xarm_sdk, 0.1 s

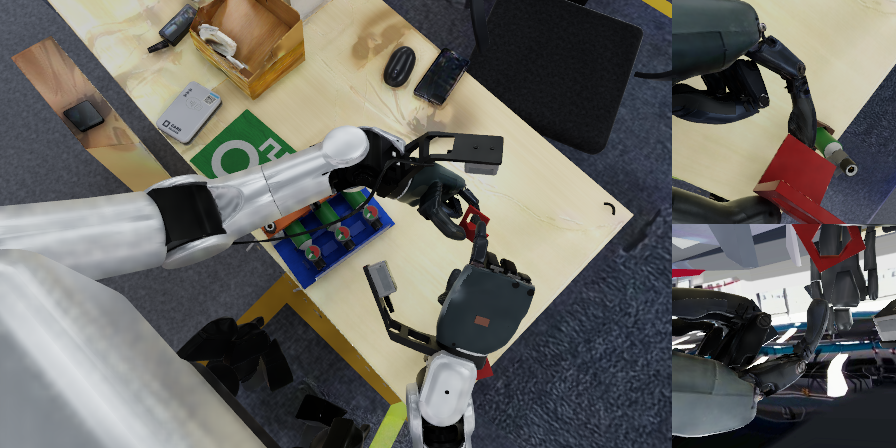R 409 -78 304, 83 24 -51, 46 23 86, 61, tips 23 85 132, 2 169 142, -23 94 76, -48 99 82, -69 120 74. L 451 -59 265, -38 -92 -13, -78 24 58, 35, tips 20 -63 79, 10 -141 140, -18 -102 65, -33 -120 76, -54 -128 64. Camera 180 -41 901, 23 20 -95, 66 -75 0
right.set_servo_cartesian([409.4, -77.7, 303.8, 120.8, 4.5, 109.0])
right.set_gripper_position(533)
right.move_thumb(23.3, 84.6, 131.9)
right.move_index(1.9, 169.2, 142.0)
right.move_middle(-22.6, 94.1, 76.0)
right.move_ring(-47.5, 98.8, 82.4)
right.move_little(-69.0, 120.5, 74.2)
left.set_servo_cartesian([450.6, -59.0, 264.6, 103.0, -53.3, -32.9])
left.set_gripper_position(250)
left.move_thumb(19.6, -62.7, 78.9)
left.move_index(9.6, -141.1, 139.6)
left.move_middle(-17.9, -101.5, 65.4)
left.move_ring(-32.9, -120.0, 75.9)
left.move_little(-54.1, -128.1, 63.9)

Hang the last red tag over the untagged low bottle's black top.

right.set_servo_cartesian([408.2, -76.9, 302.2, 121.0, 4.5, 109.1])
right.set_gripper_position(583)
right.move_thumb(23.3, 85.2, 131.9)
right.move_index(1.9, 168.7, 142.0)
left.set_servo_cartesian([452.9, -70.7, 271.0, 98.8, -52.5, -28.1])
left.set_gripper_position(0)
left.move_thumb(19.5, -62.5, 78.8)
left.move_index(9.6, -140.6, 139.5)
